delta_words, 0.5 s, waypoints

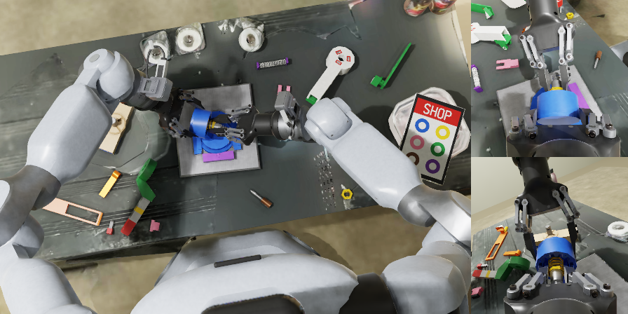R -59 1380 299, -88 48 9, 24 26 93, 24. L -85 1378 306, 55 82 -14, -24 -1 -97, 64. Camera 1500, 0 99 16, 100 0 0

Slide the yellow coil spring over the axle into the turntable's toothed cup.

R right 10 up 7 near 1 tipaway 0 open 15 L right 0 close 42
